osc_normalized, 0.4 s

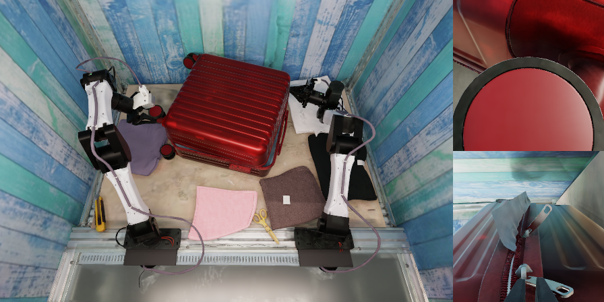R 618 -245 114, 44 90 -1, -5 2 -100, 6. L 418 315 196, 15 -66 -73, -99 -13 -8, 54. Camera -170 18 947, 50 2 -87, 0 -100 -2

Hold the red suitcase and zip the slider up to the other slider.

[-0.002, -0.001, 0.003, 0.000, 0.000, 0.000, 1.00, 0.000, 0.000, 0.000, 0.004, 0.001, 0.000, 0.40]
